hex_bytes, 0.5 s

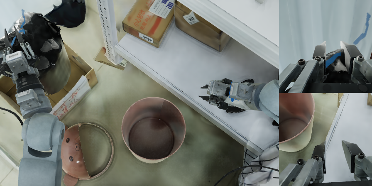R 203 1128 338, -52 80 30, 23 -21 95, 26. L -345 887 439, -37 -2 93, 93 0 37, 23. Camera 1455, 0 96 29, 100 0 0

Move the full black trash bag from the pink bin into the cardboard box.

68596B7538EF7311F2CB12806F49228EA7E8809FFF
